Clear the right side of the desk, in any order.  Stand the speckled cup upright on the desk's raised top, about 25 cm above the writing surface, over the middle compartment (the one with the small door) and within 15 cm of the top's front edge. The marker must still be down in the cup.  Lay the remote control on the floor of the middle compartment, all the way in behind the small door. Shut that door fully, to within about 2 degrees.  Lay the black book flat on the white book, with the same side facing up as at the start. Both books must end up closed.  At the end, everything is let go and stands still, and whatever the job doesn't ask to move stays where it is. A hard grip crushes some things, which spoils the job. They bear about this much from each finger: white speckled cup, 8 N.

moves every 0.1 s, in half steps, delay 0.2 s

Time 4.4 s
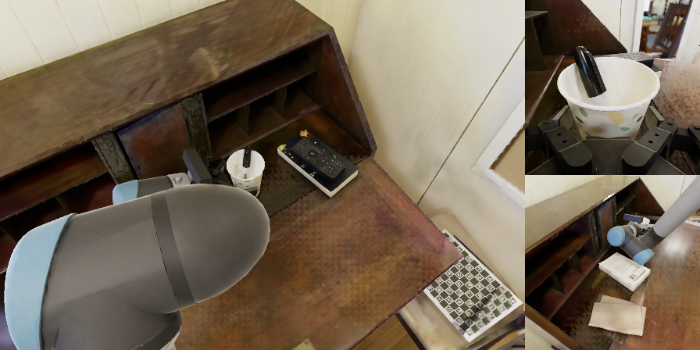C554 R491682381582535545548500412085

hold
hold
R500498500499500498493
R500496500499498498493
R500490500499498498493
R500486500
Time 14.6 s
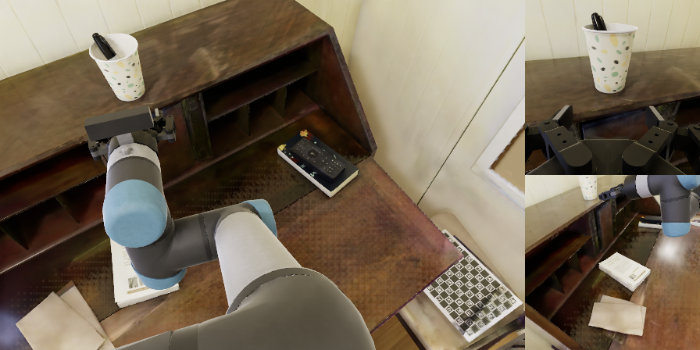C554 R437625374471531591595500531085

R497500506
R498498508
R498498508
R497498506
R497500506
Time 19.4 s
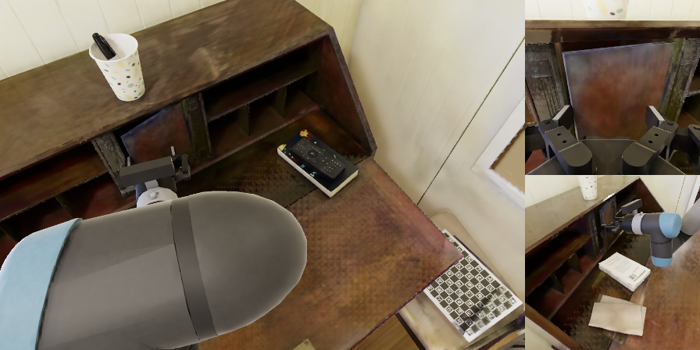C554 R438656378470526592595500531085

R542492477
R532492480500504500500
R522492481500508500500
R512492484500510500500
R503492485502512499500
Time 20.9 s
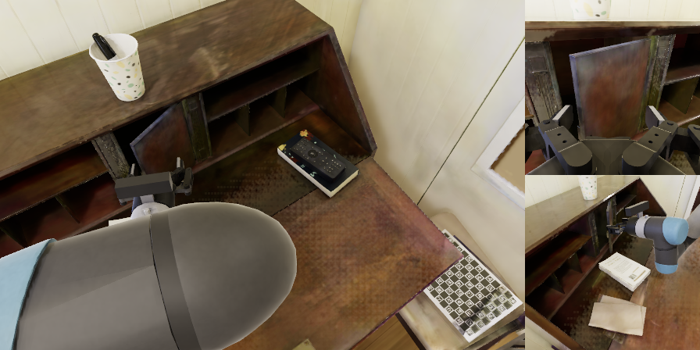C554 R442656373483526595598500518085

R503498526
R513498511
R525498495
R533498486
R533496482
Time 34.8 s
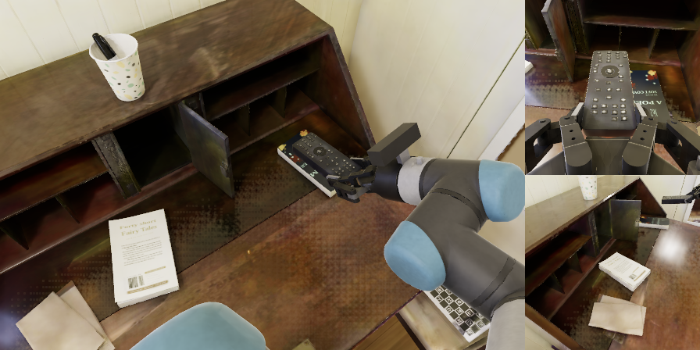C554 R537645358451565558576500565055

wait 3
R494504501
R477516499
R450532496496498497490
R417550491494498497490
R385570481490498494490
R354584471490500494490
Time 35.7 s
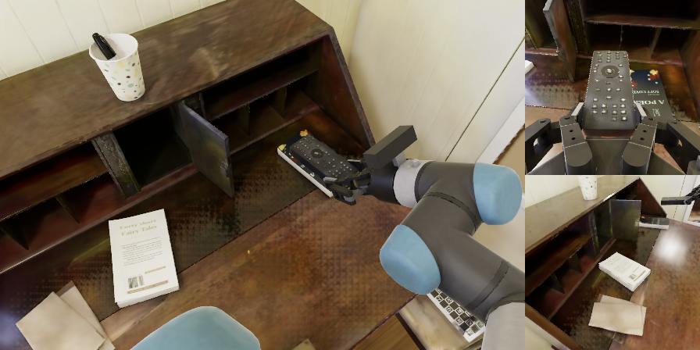C554 R535646357451565558576500565055

R330594457489502492490
R312598441489504492490
R302596422492504493490
R299590405492506493490
R301580388495508496490
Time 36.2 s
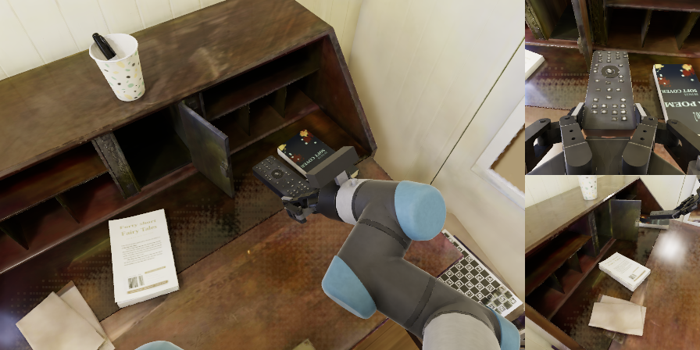C554 R513658352453570555577501564055

R312568375498508496490
R325556366502510499490
R344542362503510501490
R367530366504510503490
R390520378505508504490
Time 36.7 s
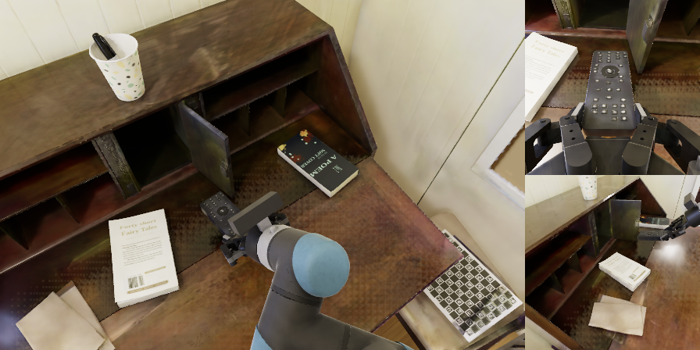C554 R484670336457572555579500561055

R415512396505508504490
R439506422505506504490
R462502448
R478502469
R489502483
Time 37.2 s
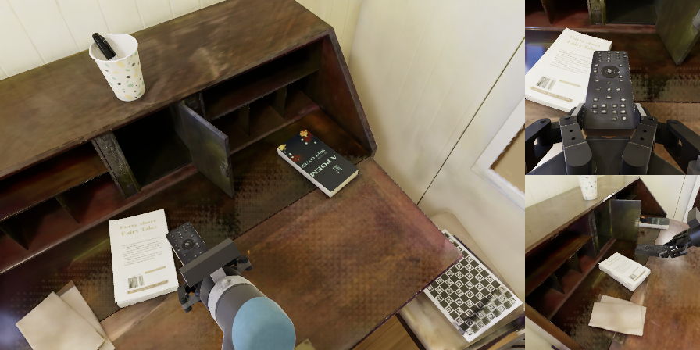C554 R468673319459570558582500558055

R493502492
R496502497
hold
R498500508
R496496534
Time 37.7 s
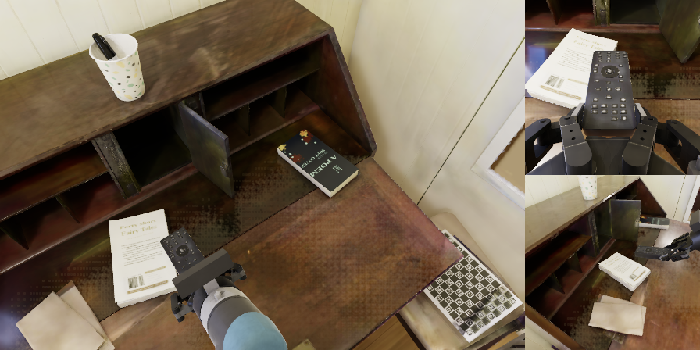C554 R466673316459569559582500557055

R494492572503500501490
R488488619
R477488666507500501490
R464492705508500502490
R446502733512500505490
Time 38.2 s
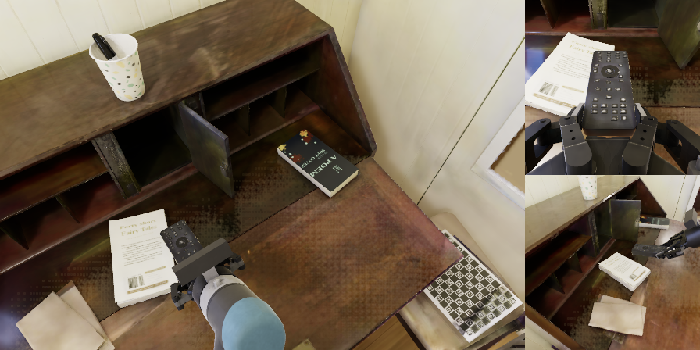C554 R466673323459569559582500557055

R428516750513500507490
R439518696510500506490
R424530695510500506490
R413542690510500506490
R398554693511500508490
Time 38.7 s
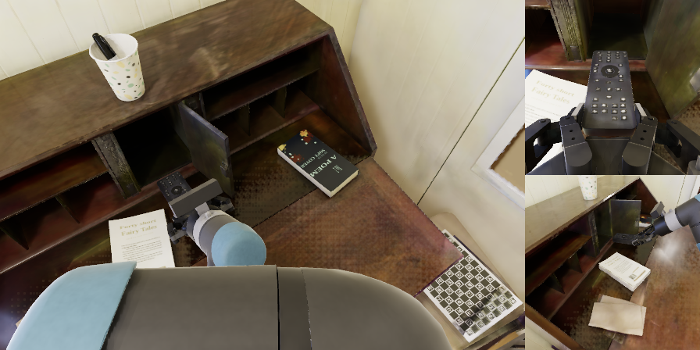C554 R458674355457565563582499557055

R390564686512498509490
R390566665510498510490
R402562634509498509490
R423548597506500506490
R450532562
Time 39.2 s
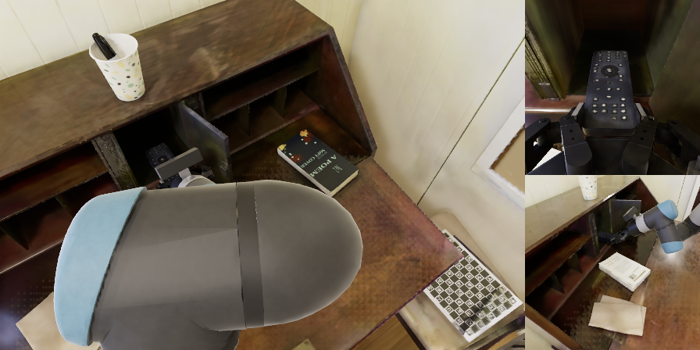C554 R444682382454560566582500557055

R470516537
R487506521
R493502513
R498500508
R498498505
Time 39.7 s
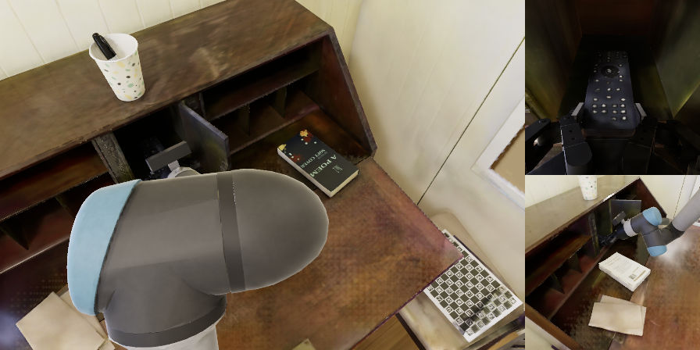C554 R436687391453558567582501557055

R500498504
R500498504
hold
hold
hold
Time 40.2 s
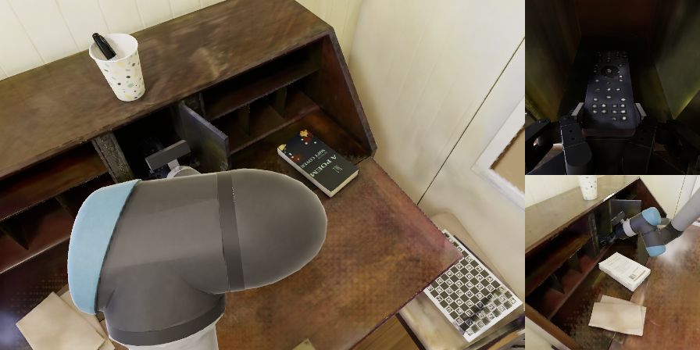C554 R436687392453558567582500557055

R495504507
R487506518
R480508527
R480508527
R477508529
R476510531
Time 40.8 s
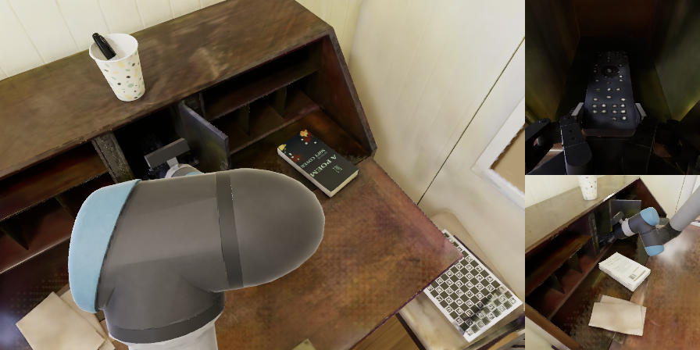C554 R435687394453558567582500557055

R475510534
R478510530
R481510524
R485510518
R487510514
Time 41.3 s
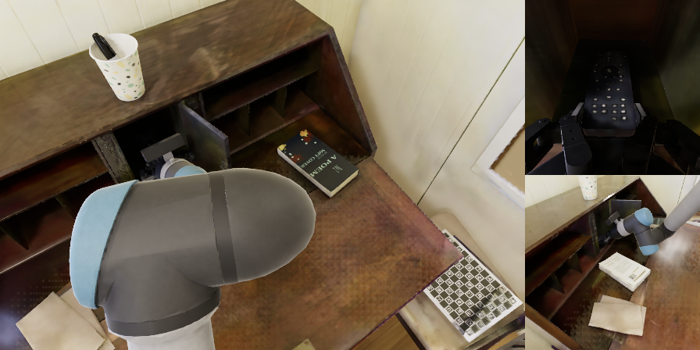C554 R431689399453558567582500557055

R489510513
R493508508500500500514
R495506503500500500512
R499504498500500500512
R500502496500500500512
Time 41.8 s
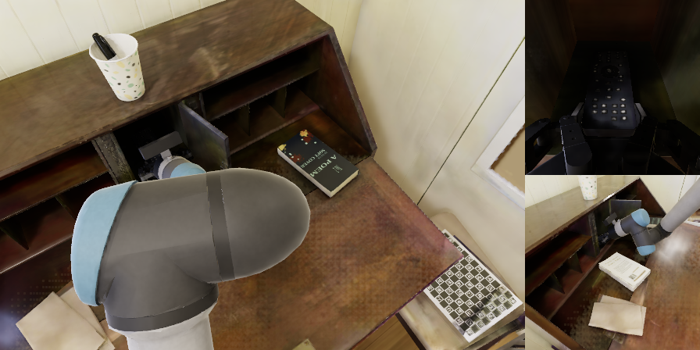C554 R430690401453558567582500557055

R506492490500500500512
R509482484
R527452458
R543420437
R558394418
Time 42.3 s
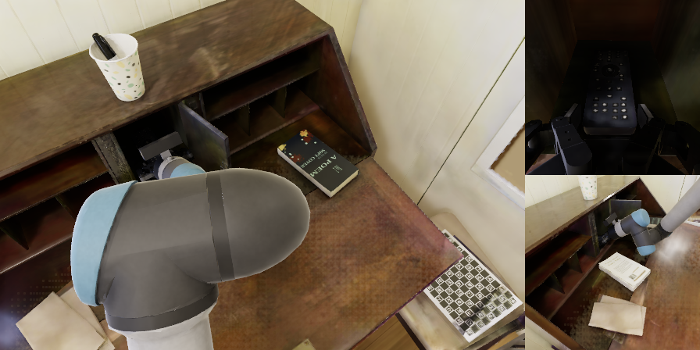C554 R430690401453558567582500557067

R567378406
R572370399
R556400419
R557398416
R558396415
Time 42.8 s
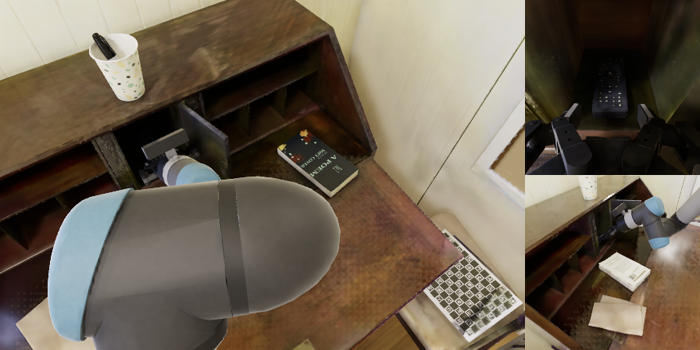C554 R438675389453558567582500557067

R563386408
R552408424
R536434446
R522462465
R512480480
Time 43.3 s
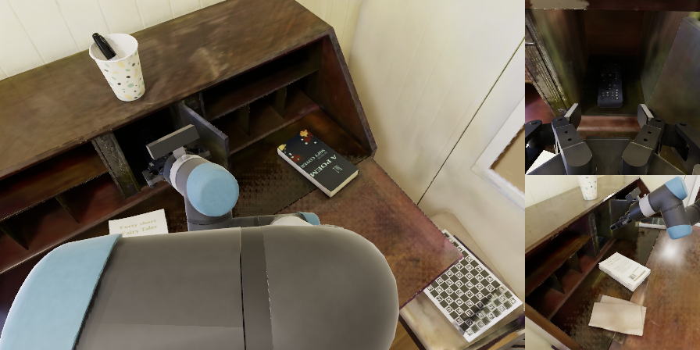C554 R445661379453558567582500557067

R508490489
R503494494
R503496496
hold
hold
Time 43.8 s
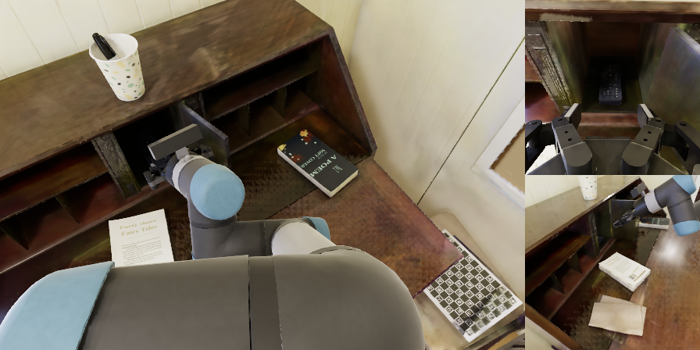C554 R448656375453558567582500557067

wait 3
R517504493503502501500
R562510475507508505500
R613514444511518508500
R651514414517524511500
R662508397520528512500
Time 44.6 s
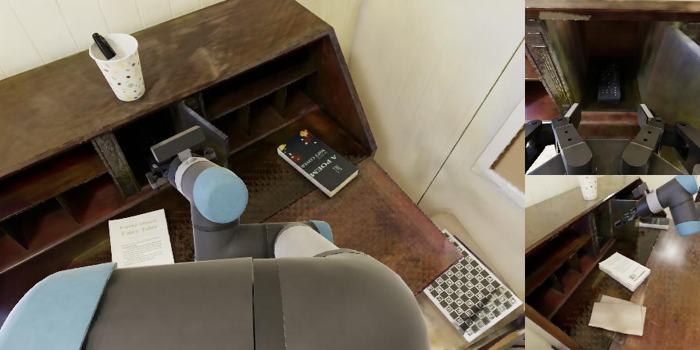C554 R451657373454557568583500556067

R638502401518524508500
R595498425513518507500
R555496451509512504500
R528496473504506503500
R514498488
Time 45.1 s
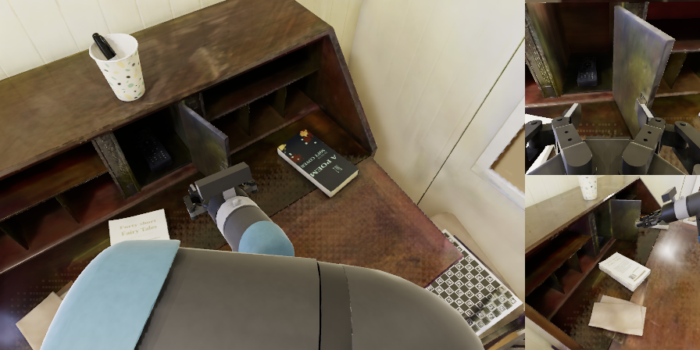C554 R472658361460548578589500546067

R506498494
hold
hold
hold
hold
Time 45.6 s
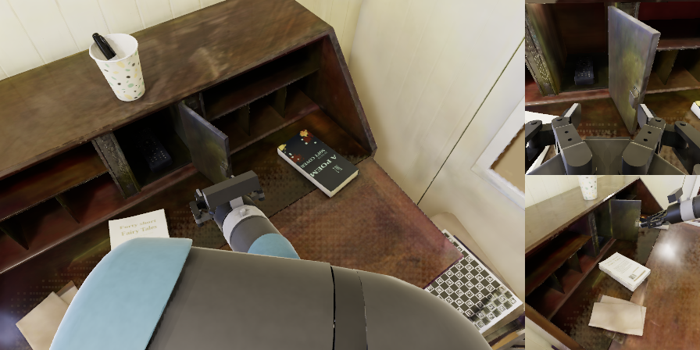C554 R474658358461547579590500544067

R504500511500500500509
R508500523500498500509
R512500534500498500509
R516502541500498500509
R518504545500498500513
R519504547500498500509
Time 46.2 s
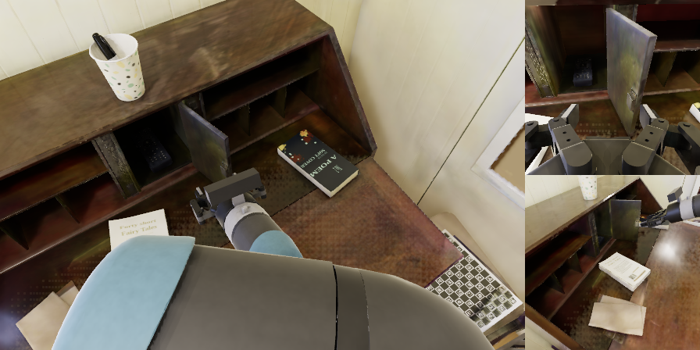C554 R475657360461547579590500545074

R520504548500498500509
R517504548500496500509
R511504549
R502504549499492498500
R496504550499492498500
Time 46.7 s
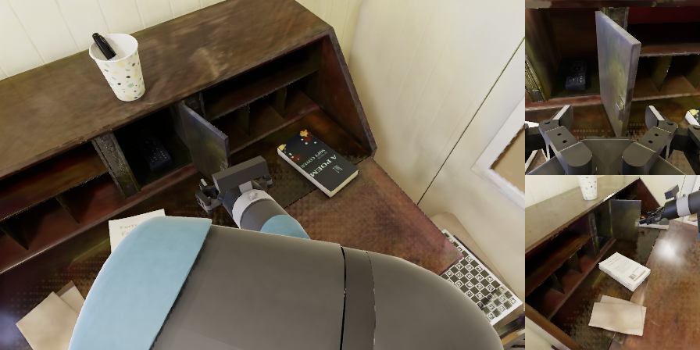C554 R478657366460546579589500546085

R494506542499492498500
R484506536498492501500
R473506531498490501500
R464506526498488501500
R457504526500488500500
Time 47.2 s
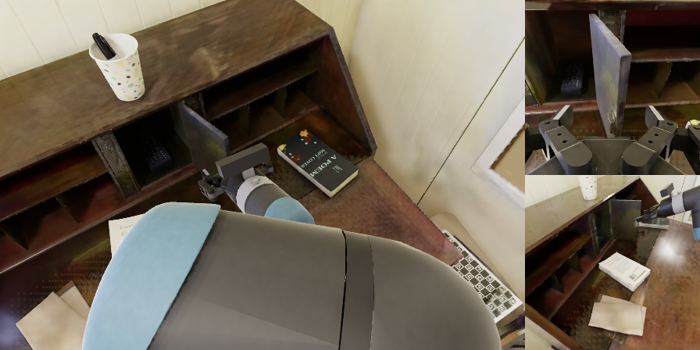C554 R477657373457547577587500549085

R464504522500490500500
R464504509500492500500
R464506497499492498500
R460506485497492499500
R464506484497492499500
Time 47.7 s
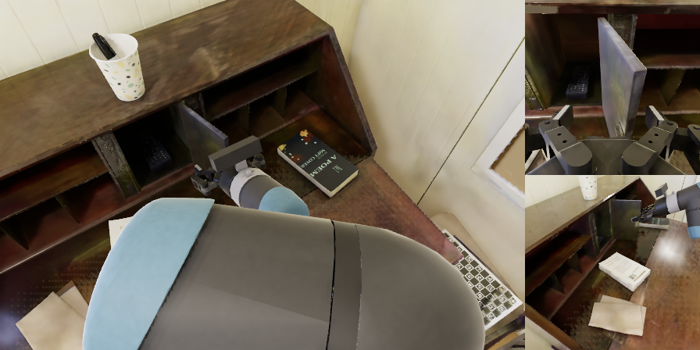C554 R472657375453546575585500553085

R463506479498492501500
R461504476500492500500
R459504475500492500500
R461502476500494500500
R461500476500492500500
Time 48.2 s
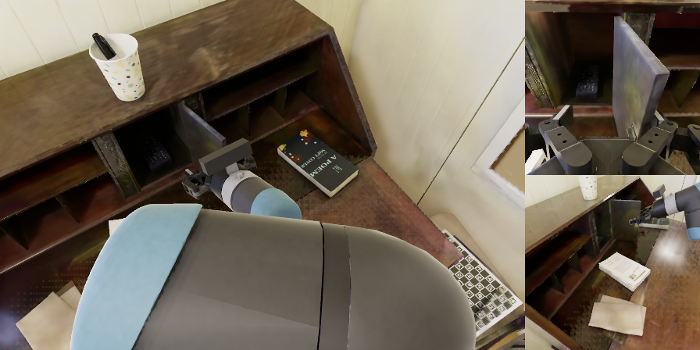C554 R468658373451547573583500556085

R459500475500492500500
R459500475500492500500
R456500474500490500500
R463500479500492500500
R462500480500492500500
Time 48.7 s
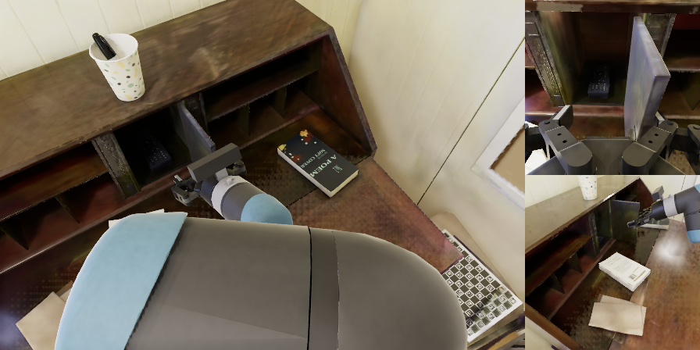C554 R462658369448547571581500559085

R461502483500492500500
R456502483500490500500
R452502483499490498500
R450502484499490498500
R448502488499490498500
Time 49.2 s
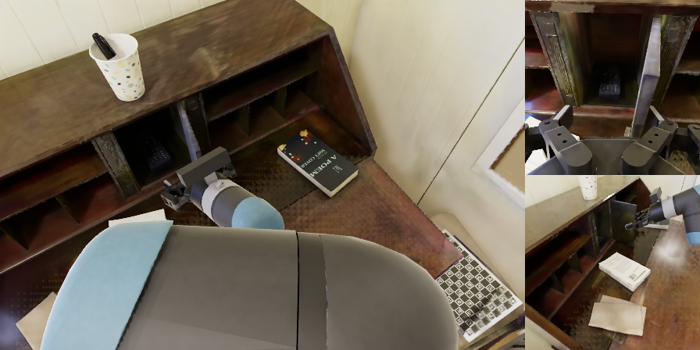C554 R456658367445547569578501562085

R448500492500490500500
R449500494500490500500
R449500498500490500500
R448502501500488500500
R447504504500488500500
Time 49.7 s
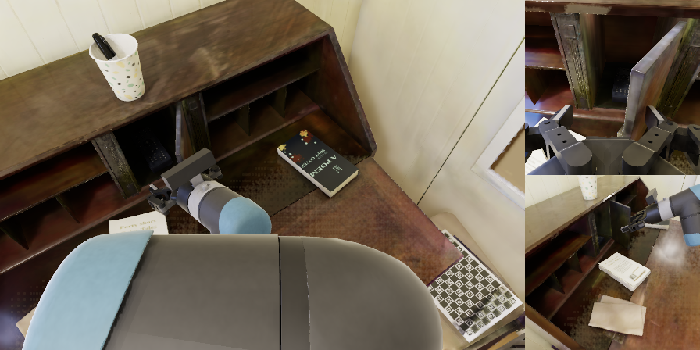C554 R449657365442547566575500566085

R450504505500490500500
R450504509500490500500
R452504513500488500500
R452506517499488498500
R455506518499488498500
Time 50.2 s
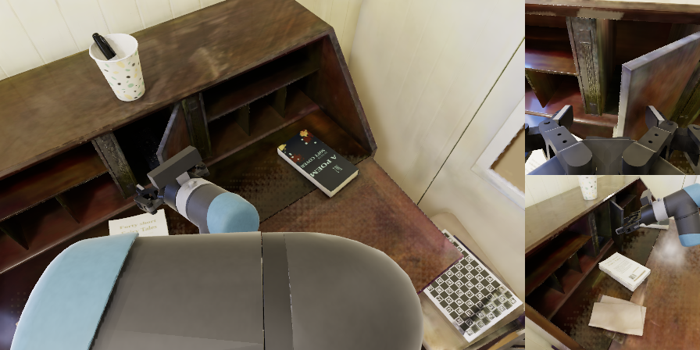C554 R442657365438546563572500570085

R456506520499490498500
R458506523500490500500
R459506525498490501500
R461506524498492501500
R463506525498492501500
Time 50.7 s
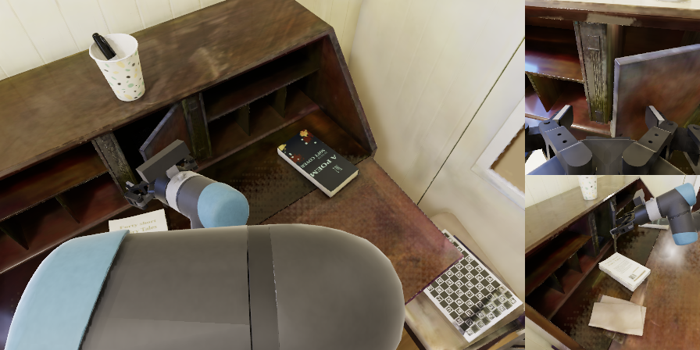C554 R436657367435547560568500574085

R466506526499494498500
R471506525
R472506524499496498500
R476506522
R478506521500496500500
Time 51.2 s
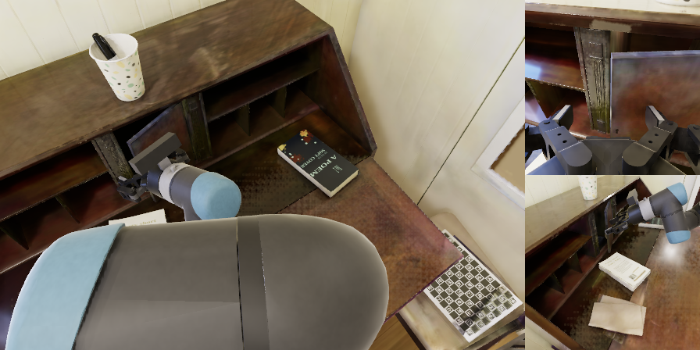C554 R431657371433547558565500576085

R482506517
R484506516
R485506515
R487506514
R487506514
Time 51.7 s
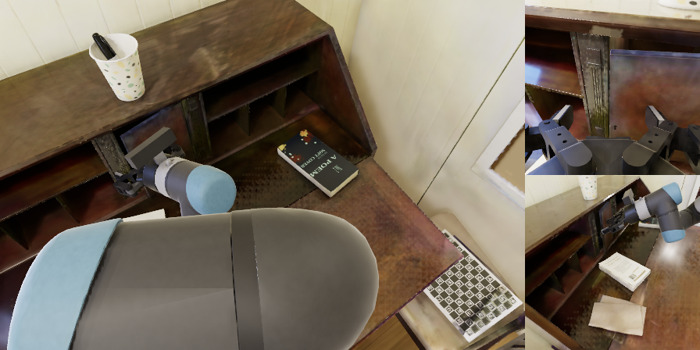C554 R429657374432546557564500577085

R486506512
R488506511
R488506511
R490506510
R490508510
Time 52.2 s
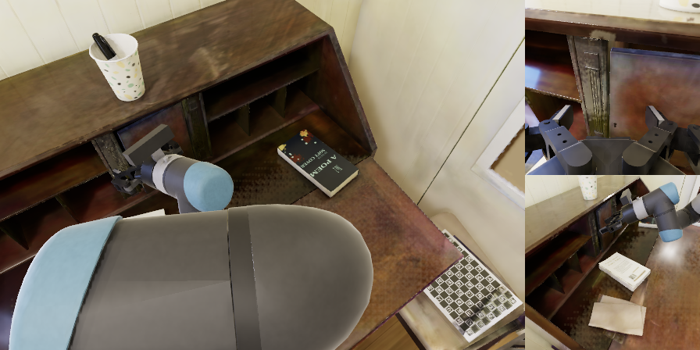C554 R428657375432546557564500577085

R491508509
R493508508
R493506508
R492506507
R490506508
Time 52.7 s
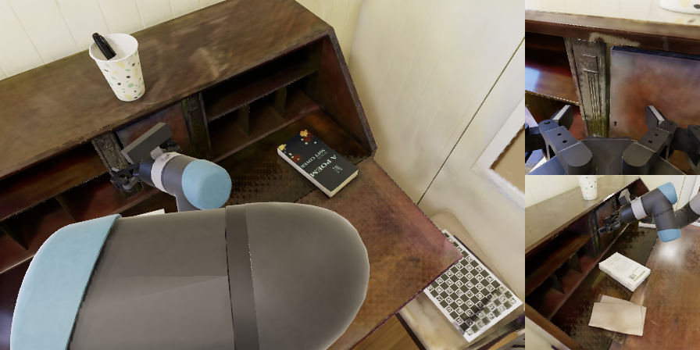C554 R427657376432546557564500577085

R490506508
R491508509
R491508509
R491508509
R490506508
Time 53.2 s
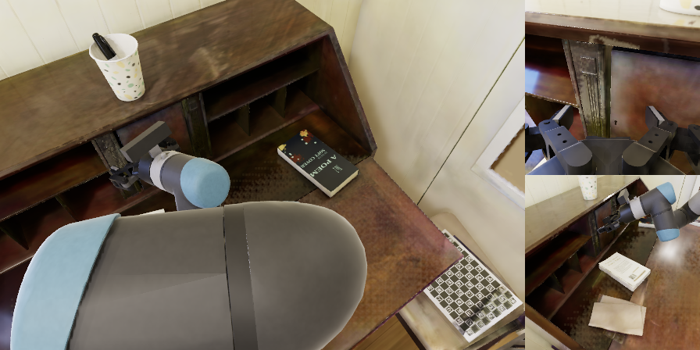C554 R426657377432546557564500577085

R491506505
R493504504
R492504502
R494504501
R494504501
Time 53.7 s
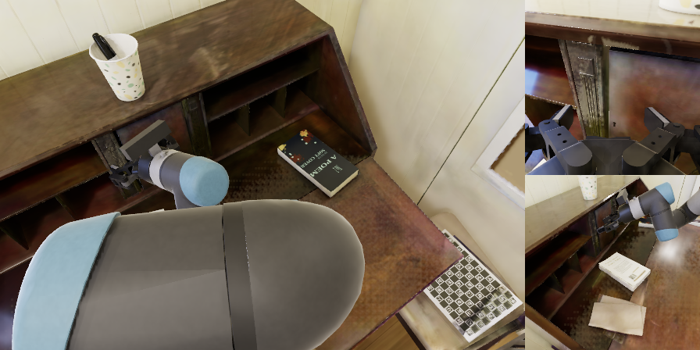C554 R425657378432546557564500577085

R494504501
R496504502
R496504502
R504502500496502500500
R524498494489512506500
R554490486479526512500
R588480474468542520500
R623474462456558529500
R646470447449570535500
R662472434445580542500
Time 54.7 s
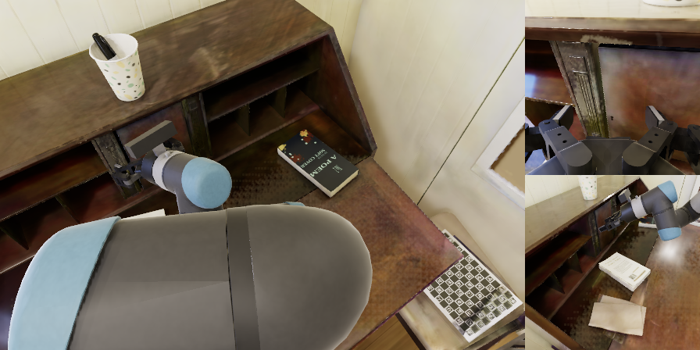C554 R428657378434548558568506573084

R665476423444584544500
R660482417449586544500
R645488415455580543500
R621494422463570536500
R592498438473554529500
